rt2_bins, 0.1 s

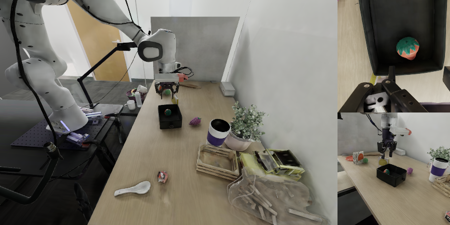R 571 121 145, 0 0 -100, -99 -10 0, 64. Camera 624 -523 539, -5 78 -62, 100 7 0

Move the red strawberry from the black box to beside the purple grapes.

0 129 128 113 128 128 117 70
